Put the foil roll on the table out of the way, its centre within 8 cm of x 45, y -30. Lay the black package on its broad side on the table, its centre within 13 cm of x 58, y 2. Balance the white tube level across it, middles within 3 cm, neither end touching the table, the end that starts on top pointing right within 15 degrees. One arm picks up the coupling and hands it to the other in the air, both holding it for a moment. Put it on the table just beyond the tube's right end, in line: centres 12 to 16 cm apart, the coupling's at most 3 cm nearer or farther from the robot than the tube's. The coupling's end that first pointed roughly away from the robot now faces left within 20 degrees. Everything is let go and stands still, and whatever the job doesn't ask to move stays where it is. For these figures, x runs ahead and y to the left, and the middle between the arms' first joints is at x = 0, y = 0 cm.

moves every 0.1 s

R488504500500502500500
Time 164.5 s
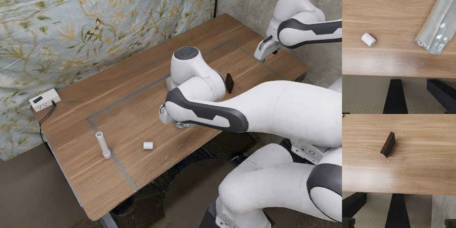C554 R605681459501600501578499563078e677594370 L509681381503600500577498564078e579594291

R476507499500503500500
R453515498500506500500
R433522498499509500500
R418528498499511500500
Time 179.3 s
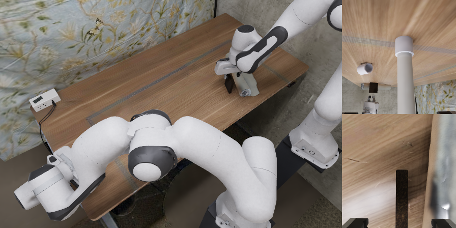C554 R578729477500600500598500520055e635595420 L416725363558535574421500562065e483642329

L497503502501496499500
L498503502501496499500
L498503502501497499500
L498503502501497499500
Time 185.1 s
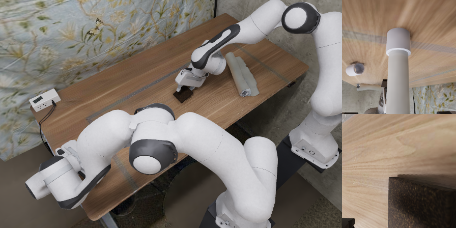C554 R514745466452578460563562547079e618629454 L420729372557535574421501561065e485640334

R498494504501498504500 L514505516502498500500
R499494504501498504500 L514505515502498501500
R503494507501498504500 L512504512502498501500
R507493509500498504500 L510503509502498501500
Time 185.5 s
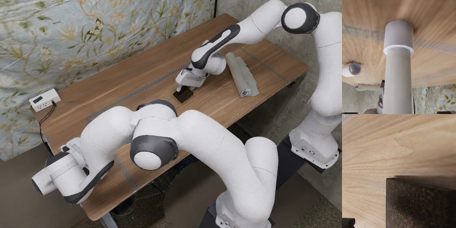C554 R514746466452578460563562547078e618629455 L423731377558535574421503561065e486639336

R510493511500498504500 L507501506503498501500
R512492512500498504500 L504500503503498502500
R511492508500498503500 L503499502503498502500
R510491505500497503500 L503499501503498502500
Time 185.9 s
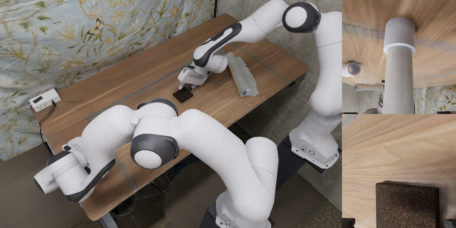C554 R517746471451578462563562546078e620629456 L424731378557535574420503560065e486638337

R508491500499497503500 L503499501503498502500
R506491497499496503500 L503500502503498502500
R504490496499496503500 L502500501503499501500
R504490496499496503500 L502500501
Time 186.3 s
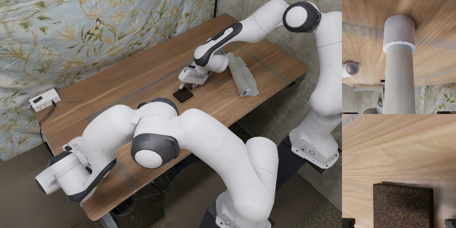C554 R518746472451578462563562546078e621629456 L425731378556534575420501560065e487637337

R504490496499496503500
R504490496499496503500
R504490496499497502500 L498499499
R503491497 L498499499
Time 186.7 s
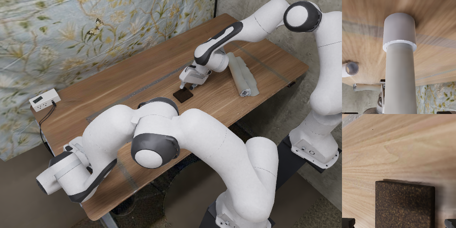C554 R518746471450577460560564548078e621629457 L425731378556534576420500559065e487637336

R502492497 L498499499
R502494498
R501496498
hold
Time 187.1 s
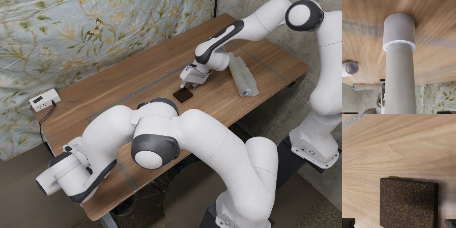C554 R519744471450577459559564548078e622628456 L425731378556534576419500559065e487637336

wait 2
R499502501
R499502501
R499502501
R499502501
R499502501
R499502501
R499502501
R499502501
R499502501
R498501501
R498501500
R498501500
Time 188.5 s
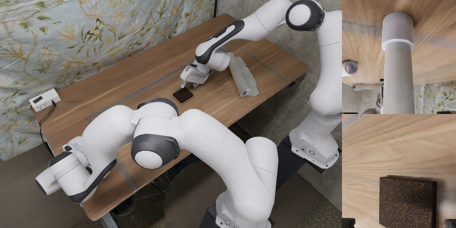C554 R519744471450577459560564548078e622627456 L425731378556534576419500559065e487637336

R498501500 L501502500499500500460
R498501501 L501502500499500500460
R498501501 L501502500499500500460
R498501501 L501502500499500500472
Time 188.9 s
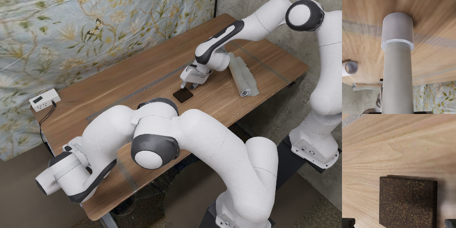C554 R519744470450577459560564548078e622627456 L425731378556534576419500559026e487637336

R498500501 L501502500500500500474
L501501500500500500474
L500501500500500500474
R503488503 L501490500
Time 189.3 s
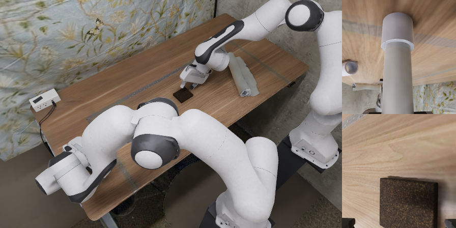C554 R519744471450577460560564548078e622627456 L425731378556534576419500559026e487637336

R507476506 L501478500
R516454512502497501500 L509462508496501503490
R526434517503494502500 L517447516494501506490
R538431523509484505482 L537453533487503512490
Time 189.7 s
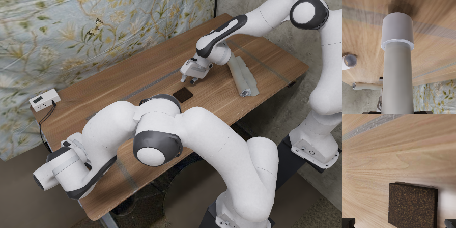C554 R519734476449576460557565550071e625623454 L425724381555537574420500560026e490632338

R548438525515475507482 L554465546482503517490
R554458523520469509500 L569482556479504520490
R553476520522465509508 L578493558478504521490
R550488517522464510500 L581500554477503522490
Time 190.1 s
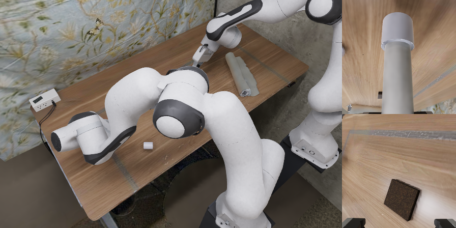C554 R531720486452578461535558573060e635614451 L439721400549562562423497564026e506615347

R547492515522463510500 L579501549478503522490
R545492515522462511500 L576501545478503522490
R544491516522462511500 L573500544478503522490
R544489517522462511500 L569500545478504522490
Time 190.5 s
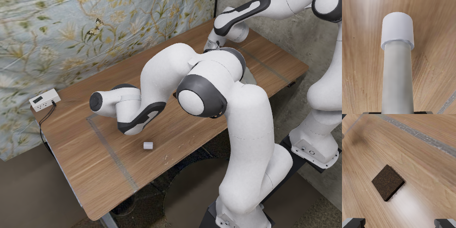C554 R541719494455581462500543590060e641612451 L460724418534584542427496568026e524606354

R544489518523463511500 L567500546479504522490
R544488518523463510500 L565501547479504522490
R544489517523462510500 L563502548479503522490
R541490514521465509500 L561503548479503522490
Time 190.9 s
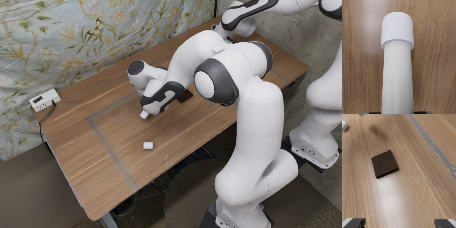C554 R551717503457584466465520592060e647611452 L480726436516597519432497573026e537604361

R537490512519468508500 L558504549480503523490
R531492506515474506500 L554507550480503523490
R526494502512479504500 L550510554479503523490
R520495497509484502500 L547513557479503524490
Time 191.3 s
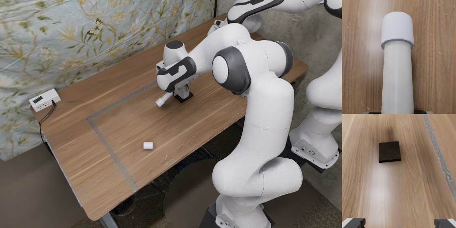C554 R558715508458585468445504583060e651611452 L501727451495600499436497577026e551608369

R517496495507488500500 L545516559477503524490
R514497492505491499500 L534528551480502521490
R512497491503493498500 L524540542484501518490
R512497491503494498500 L506544526489500512490
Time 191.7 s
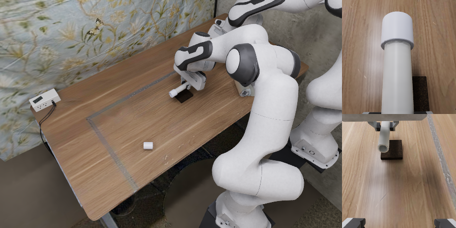C554 R558715508458585469441501581060e652610451 L516735465477596483439500579026e563619381

R512498491502495498500 L493543513493500508490
R512498492502495498500 L486533506496500505490
R511498493502496498500 L487524503497499503490
R508498495502498498500 L490514504
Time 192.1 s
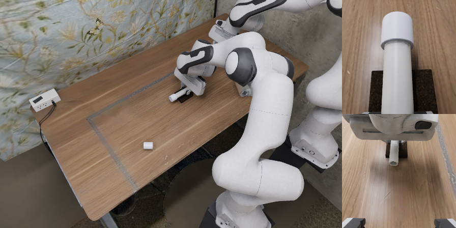C554 R561714507460586468438500578060e653609450 L515746467472593478439501579026e565629388

R504498497 L493509504
L495506504
L496505503
R498501501 L497503502
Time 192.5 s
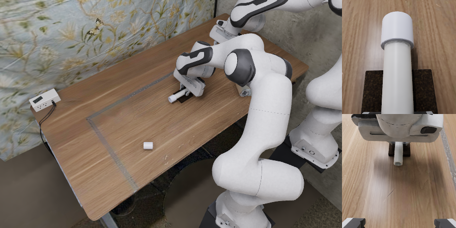C554 R562714506462587469437500578060e653608449 L515749467471593477439501579026e565631389

R498501502 L497502502
R498501502 L497501502
R498501502 L497500502
R498501502 L497500502
R498501502 L497500502
R498501502 L498500502
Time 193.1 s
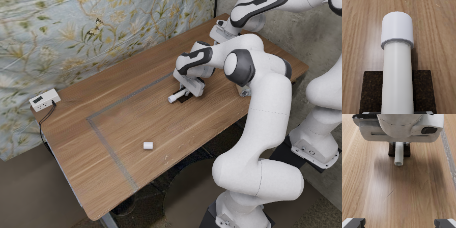C554 R562714506462587469437500578060e653608449 L514749467471593477439501579026e564632389

R498501502 L499501502
R498501502 L500501501
R498501502
R498501502
R498501502
R498501502
